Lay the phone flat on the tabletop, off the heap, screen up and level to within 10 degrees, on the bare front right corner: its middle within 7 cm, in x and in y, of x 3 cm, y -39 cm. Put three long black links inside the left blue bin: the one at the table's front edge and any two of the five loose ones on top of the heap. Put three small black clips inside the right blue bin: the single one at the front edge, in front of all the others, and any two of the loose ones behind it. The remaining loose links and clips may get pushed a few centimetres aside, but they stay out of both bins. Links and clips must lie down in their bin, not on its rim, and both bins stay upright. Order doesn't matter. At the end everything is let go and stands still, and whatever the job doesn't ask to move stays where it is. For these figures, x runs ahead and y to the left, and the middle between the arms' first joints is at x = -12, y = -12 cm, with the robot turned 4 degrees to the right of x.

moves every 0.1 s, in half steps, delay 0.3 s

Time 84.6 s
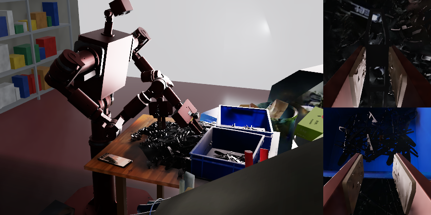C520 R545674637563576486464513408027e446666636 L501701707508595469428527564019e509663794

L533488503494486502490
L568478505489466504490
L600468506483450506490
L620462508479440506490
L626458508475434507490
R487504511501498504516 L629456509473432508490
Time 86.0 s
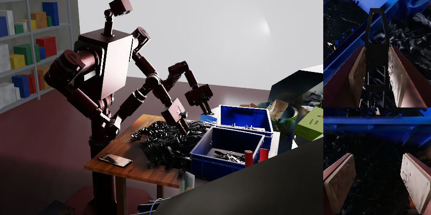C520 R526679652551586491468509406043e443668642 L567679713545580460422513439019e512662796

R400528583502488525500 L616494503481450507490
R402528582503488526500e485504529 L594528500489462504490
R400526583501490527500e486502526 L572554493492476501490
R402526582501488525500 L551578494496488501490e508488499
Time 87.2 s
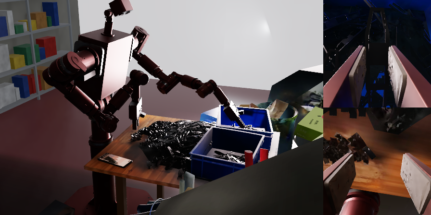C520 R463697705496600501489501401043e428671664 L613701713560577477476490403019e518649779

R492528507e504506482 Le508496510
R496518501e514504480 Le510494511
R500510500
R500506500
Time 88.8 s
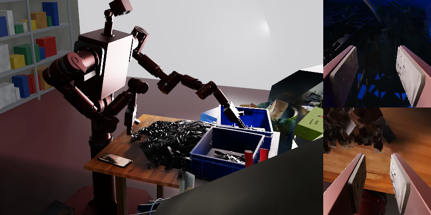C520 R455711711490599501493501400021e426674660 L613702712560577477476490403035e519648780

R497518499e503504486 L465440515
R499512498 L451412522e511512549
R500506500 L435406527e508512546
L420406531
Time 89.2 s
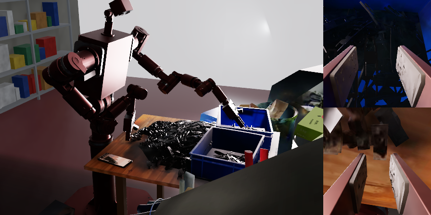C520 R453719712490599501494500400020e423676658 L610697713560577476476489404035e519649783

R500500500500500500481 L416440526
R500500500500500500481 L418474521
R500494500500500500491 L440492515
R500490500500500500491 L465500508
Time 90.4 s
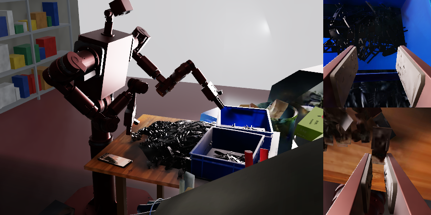C520 R454710711490599501494500400010e427673660 L584674720560576476476489404035e516657793

hold
R514494491501502497491
R526490482501502496491
R556482461498504490491
R582476443498508484491
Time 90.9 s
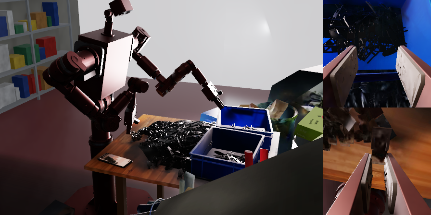C520 R455709711490599501494500400010e429673658 L584675720560576476476489404035e516657793

R597472433499510479491
R607468425499510479491e556482437
R609466425499510479491e552478439
R611466424498510477491
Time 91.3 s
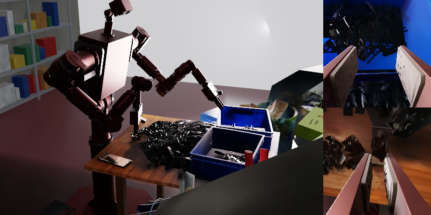C520 R468705702499600501490501401010e436671652 L584675720560576476476489404035e516657793

R607466425498510477491
R605466426499510479491
R605466426499510479491
R605466426498510477491e518486472
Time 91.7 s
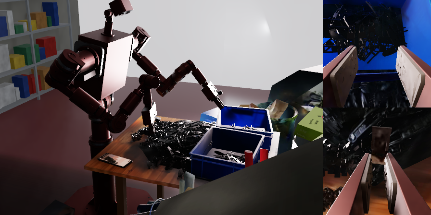C520 R491698686515599499483502402010e446667640 L584675720560576476476489404035e516657793

R608466427498510477491e513488483
R606466428499512479491
R605466426499512479491
R607466425499510479491
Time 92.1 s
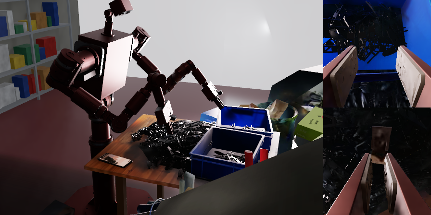C520 R514690670532595497476504403010e452663631 L584675720560576476476489404035e516657793

R605466426499510479491e514484497
R605466426499510479491e512486509
R600484434500510481491
R597496438500508481492
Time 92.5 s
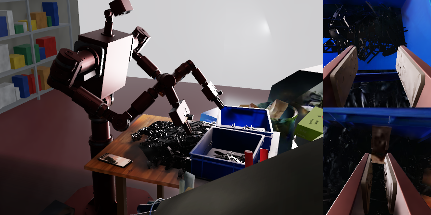C520 R538683654546589493469508405010e456658625 L584675720560576476476489404035e516657793

R582526449500506487492
R573548461499504492492e504496522
R557568475e499502532
R545582488501502497492
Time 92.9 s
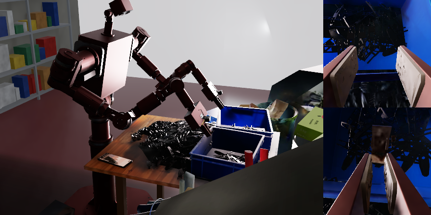C520 R559681640557582489465512407010e459655625 L584675720560576476476489404035e516657793

R537580491
R531576493
R522552496
R513528500
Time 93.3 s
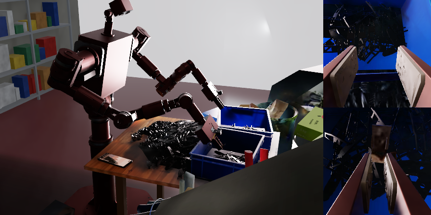C520 R571696635559580488463513408010e460654628 L584675720560576476476489404035e516657793

R507512502e504496516
Re498500513
hold
hold
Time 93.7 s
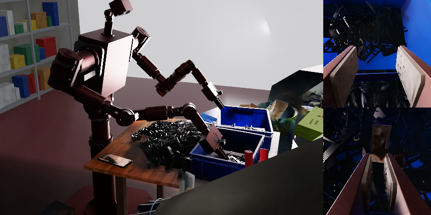C520 R575706634559580488463513408010e461652630 L584675720560576476476489404035e516657793

hold
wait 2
R500500500500500500518
R500500500500500500518
R500500500500500500505
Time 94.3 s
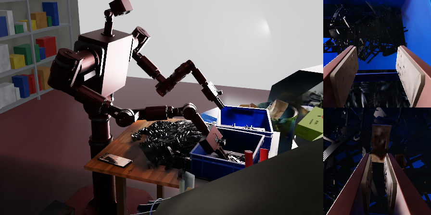C520 R575706634559580488463513408010e461652631 L584675720560576476476489404035e516657793

hold
R492482501
R482466502
R464430507e479522512
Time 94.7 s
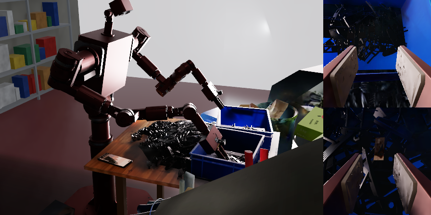C520 R575706634559580488463513408028e461652631 L584675720560576476476489404035e516657793

R446400511e478522516
R431390516
R423392521
R417428528
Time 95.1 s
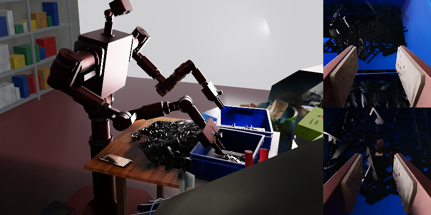C520 R569694635560579488463513408028e458656632 L584675720560576476476489404035e516657793

R414462533
R435490526
R462498518
R482500509
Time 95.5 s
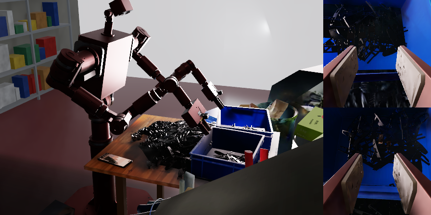C520 R553675640560579488463514408028e454660635 L584675720560576476476489404035e516657793

R496502501
hold
hold
hold
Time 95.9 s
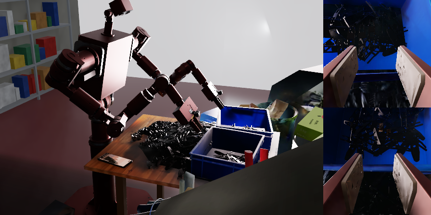C520 R545674643560579488463514408028e450663636 L584675720560576476476489404035e516657793

hold
hold
hold
hold
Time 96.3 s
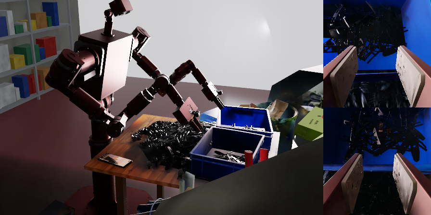C520 R545674643560579488463514408028e450663636 L584675720560576476476489404035e516657793

hold
hold
hold
hold
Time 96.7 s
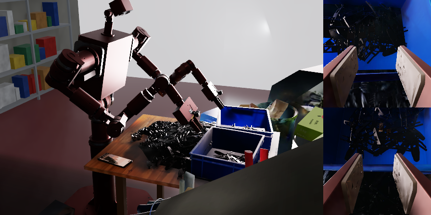C520 R545674643560579488463514408027e450663636 L584675720560576476476489404035e516657793

hold
hold
hold
hold
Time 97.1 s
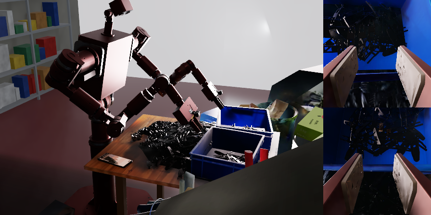C520 R545674643560579488463514408027e450663636 L584675720560576476476489404035e516657793

done
